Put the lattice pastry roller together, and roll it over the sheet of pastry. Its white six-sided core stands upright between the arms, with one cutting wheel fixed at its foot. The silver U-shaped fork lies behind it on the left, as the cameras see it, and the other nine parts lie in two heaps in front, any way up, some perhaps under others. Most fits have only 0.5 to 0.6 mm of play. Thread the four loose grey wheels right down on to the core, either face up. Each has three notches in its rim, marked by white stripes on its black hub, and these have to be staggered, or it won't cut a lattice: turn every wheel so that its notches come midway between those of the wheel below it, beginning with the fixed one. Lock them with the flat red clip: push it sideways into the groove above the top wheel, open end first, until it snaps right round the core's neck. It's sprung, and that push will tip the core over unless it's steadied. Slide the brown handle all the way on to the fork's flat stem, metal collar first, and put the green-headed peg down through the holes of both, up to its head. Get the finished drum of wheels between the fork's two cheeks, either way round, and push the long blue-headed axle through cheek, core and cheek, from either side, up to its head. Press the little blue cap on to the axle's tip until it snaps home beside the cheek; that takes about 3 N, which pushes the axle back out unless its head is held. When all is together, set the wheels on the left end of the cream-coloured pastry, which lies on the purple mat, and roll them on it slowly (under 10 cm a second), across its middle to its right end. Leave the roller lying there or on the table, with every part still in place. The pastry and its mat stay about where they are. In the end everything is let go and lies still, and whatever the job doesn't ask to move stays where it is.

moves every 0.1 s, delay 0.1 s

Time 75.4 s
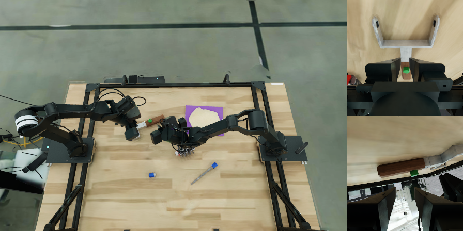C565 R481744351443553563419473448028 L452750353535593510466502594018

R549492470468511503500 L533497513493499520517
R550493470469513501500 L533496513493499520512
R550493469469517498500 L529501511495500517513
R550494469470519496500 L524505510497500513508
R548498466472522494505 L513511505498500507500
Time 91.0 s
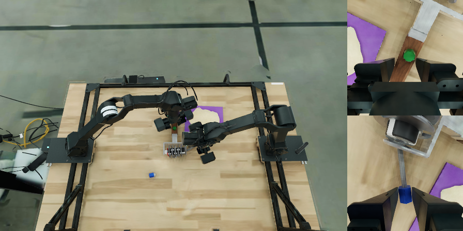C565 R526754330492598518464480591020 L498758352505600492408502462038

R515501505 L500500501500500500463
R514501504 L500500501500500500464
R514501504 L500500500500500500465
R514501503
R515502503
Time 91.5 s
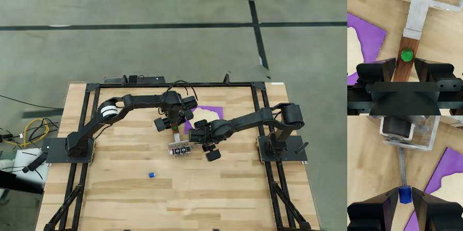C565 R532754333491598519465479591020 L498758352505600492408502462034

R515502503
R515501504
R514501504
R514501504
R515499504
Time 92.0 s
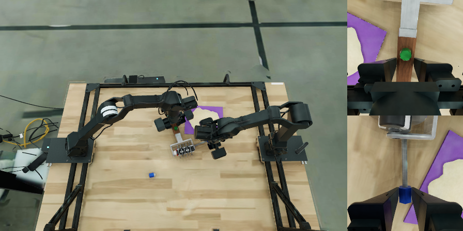C565 R538754336491598519465479591019 L498758352505600492408502462031

R517498504
R518496504
R517495504
R515496503
R512497502
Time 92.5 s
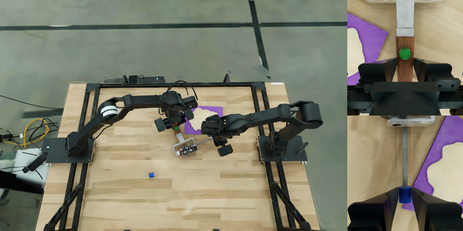C565 R545751339490598519465479591019 L499758352506599492408503461030

R507499501
R503500499
hold
hold
hold
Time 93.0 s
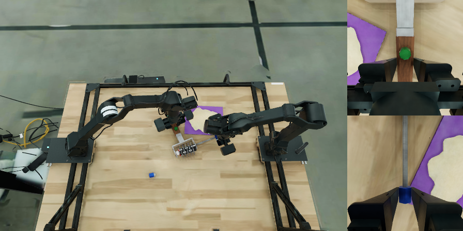C565 R548751339491598519465479591019 L498758352505600491408501461030

hold
R504501501
R508500502
R513500504
R515500505501500500490
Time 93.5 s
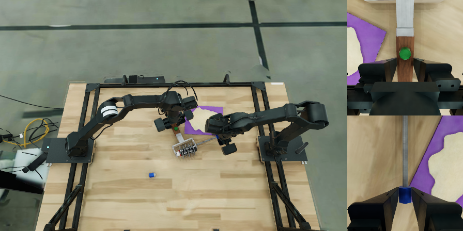C565 R549751339491598518465480591019 L498758352505600491408501462030

R517500505
R517499505
R515503501497499501490
R512507495493498502490
R506511487487497504490
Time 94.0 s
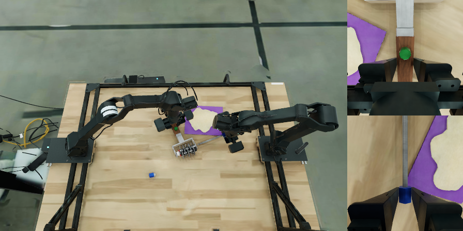C565 R557751341490598517464481592019 L498758352505600491408501462030

R503514482483496506490
R501513483484497506490
R501511486487497505490
R501506493494498502490
R502503497
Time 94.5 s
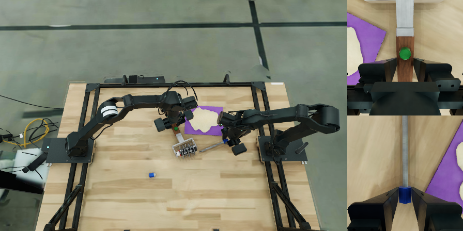C565 R558756334481598492461500592019 L498758352505600491408501462030

hold
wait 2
R500502500
R500505500499500501490
R500506500
R500505500499500502490
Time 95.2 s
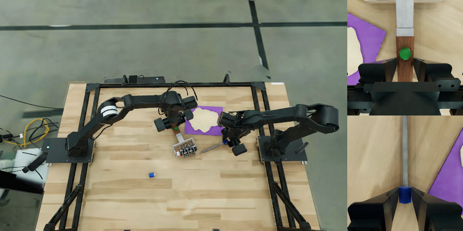C565 R558758334480598491461500592019 L498758352505600491408501462030

R500503500
hold
R501501500500500499514
R502501500500500499513
R502502499500500499511
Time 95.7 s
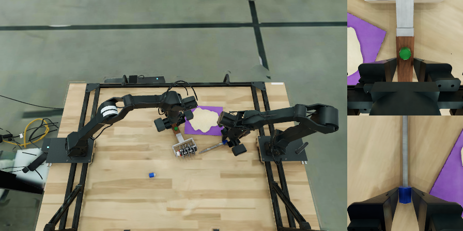C565 R558758334478597490461500592025 L498758352505600491408501462030

R501501500
hold
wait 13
R502501501
R504502503
R502501502500500500470
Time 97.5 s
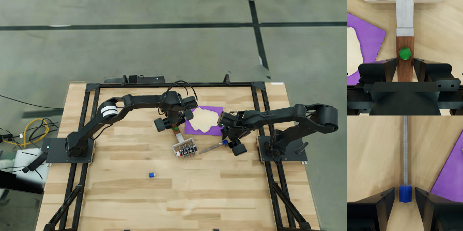C565 R559759334479597491461501592030 L498758352505600491408501462030

R501500501500500500470
R499499500500500501482
R500500500500500500482
R500500500500500500482
hold
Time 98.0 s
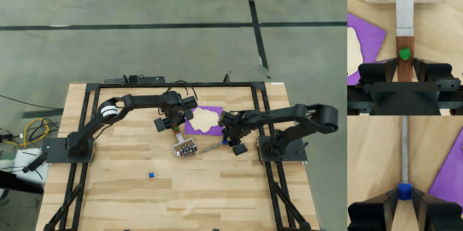C565 R559759335479597491461501592019 L498758352505600491408501462030

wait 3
R500496500 L502500501499502500490
R500492500 L504500501499503501490
R501489505503502503490 L505498502499504501490
R502488510506504506490 L505498502499504500490
R503491511507504506490 L505498502499503500490
R503495511506504506490 L506498502499503500490
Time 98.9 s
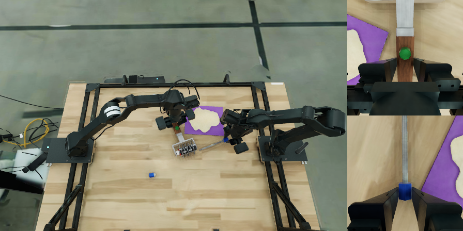C565 R559755337474597496464494593019 L499758353504599490406500467030

R501498506503503504490 L503498501
R500499502
hold
hold
hold
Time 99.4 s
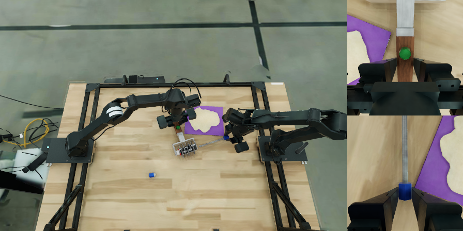C565 R560754339470595500468489594019 L500758353503599489405500469030

hold
R498500501 L501500500
R497500502500500499490 L500500499499499498490
R496500502
R495500502
R494500499
R492500498
R492500497
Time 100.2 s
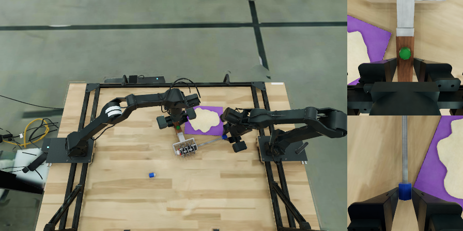C565 R557754339470596500467489594019 L500758353505599488405501468030

R493500497
R492500498
R491500498
R494499499
hold
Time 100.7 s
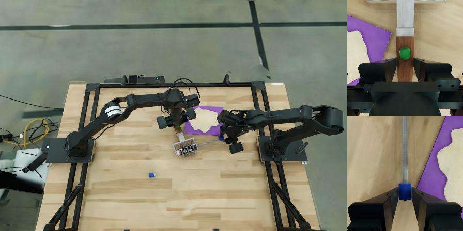C565 R554754338471596500467490594019 L500758353505599488405501468030

hold
hold
hold
R497500499
R493500497
R489499496
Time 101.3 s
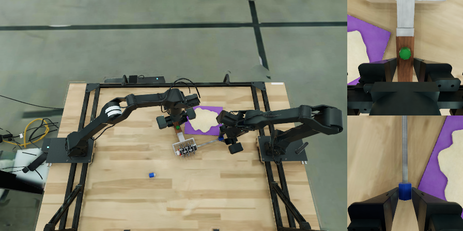C565 R553754337471596500467490594019 L500758353505599488405501468030

R487499495500501500490
R485499494
R483500494
R482500494
R482500495
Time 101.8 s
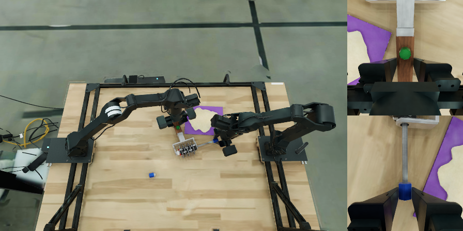C565 R545754335471596501468489594019 L500758353505599488405501468030

R482499494
R482499494
R482500494
R482500494
R485500495
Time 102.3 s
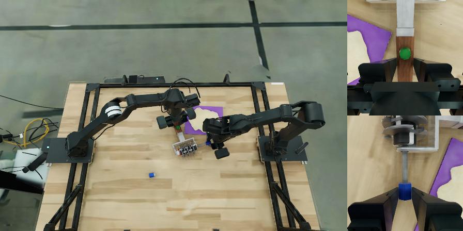C565 R537754332471596501468489594019 L500758353505599488405501468030

R488499496
R491500497
R492500497
R491499497
R490499497
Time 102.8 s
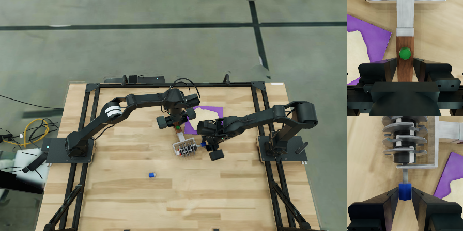C565 R531754330471596501468489594019 L500758353505599488405501468030

R491500497
R491500498
R491500497
R491500497
R494499499
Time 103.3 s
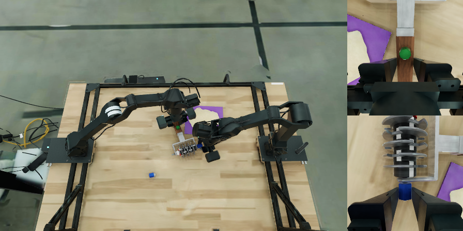C565 R526754328471596501468489594019 L500758353505599488405501468030

hold
hold
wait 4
L501500500500500500514
L500500500500500500514
L500492501501500500512
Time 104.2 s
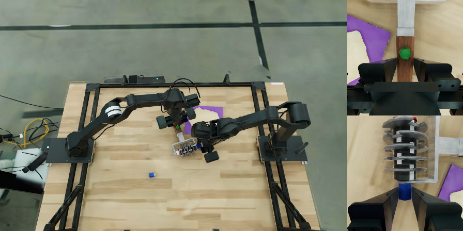C565 R526754328472596501468489594019 L501758353505599488405501468036

L498485501
L491480496500506502500
L483478491499511502500
L466488478498524503500
L454498467498535504500
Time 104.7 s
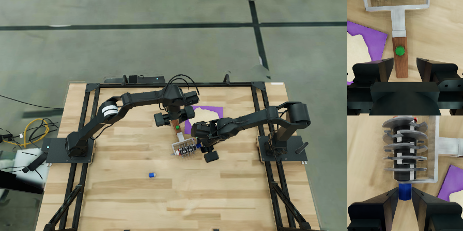C565 R526754328472596501468489594019 L496749351503599487402500478042

L453504457497540505500
L459502453497539504500
L466501449496538504496
L469502446496539504500
L473502446495539504500
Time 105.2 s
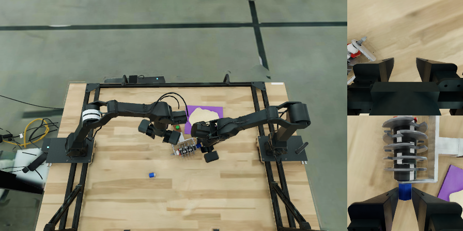C565 R526754328472596501468489594019 L476748327488598483410496543040

L473502446495538505500
L481501444494538505500
L488500443494538504500
L503503450494533504500
L514507458495529504500
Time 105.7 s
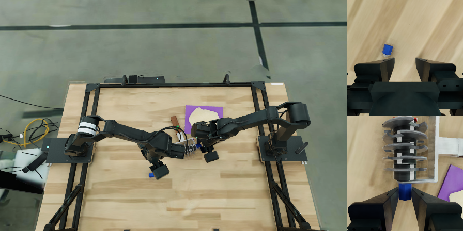C565 R526754328472596501468489594019 L467748300472595486455500589039

L512512478497516502495
L503515493499506501500
L499510501
L499504500
hold
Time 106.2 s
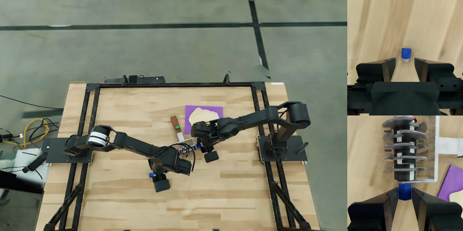C565 R526754328472596501468489594019 L471753292468594488473503596034

hold
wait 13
L499503501
L498507500
L496510500
L496512500
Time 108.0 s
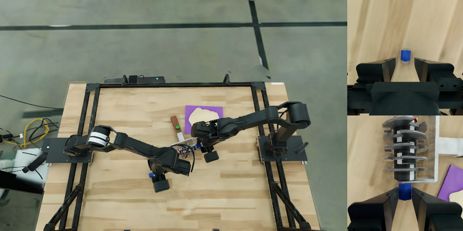C565 R526754328472596501468489594019 L470755292467594488473503596034

L496512500
L497512499
L498509500
L498507500
L499503500
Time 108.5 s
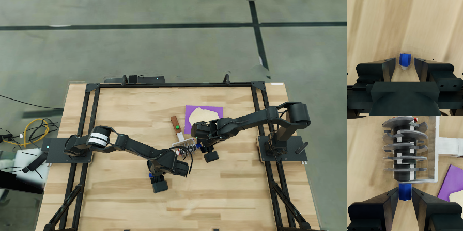C565 R526754328472596501468489594019 L469760292467594488473503596034

hold
L499500500500500501466
L499500500500500501466
L500500500500501500479
L500500500500501500480
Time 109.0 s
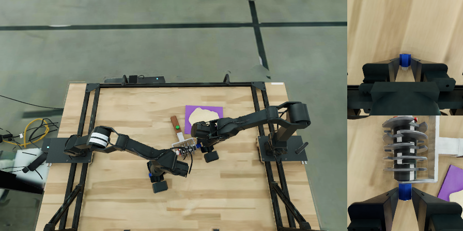C565 R526754328472596501468489594019 L468761292466593488473503596021

L500501499500500500480
L500500500500500500480
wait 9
L501494501
L502487502
L504489504496516495490
L505494506493532490490
L505498507492540488490
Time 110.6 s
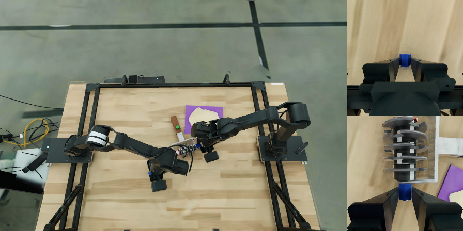C565 R526754328472596501468489594019 L469757293468594489486507599021

L507498508493540488490
L507498509495540488490
L507498509496541488490
L507499509498541489490
L508498509499540489490
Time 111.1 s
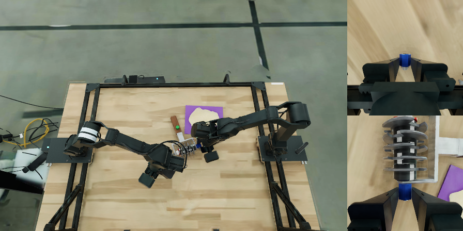C565 R526754328472596501468489594019 L472757298483598495556514582021

L507498509500540490490
L507498509501540490490
L507498509503540491490
L508498509504540491490
L507498509506540491490
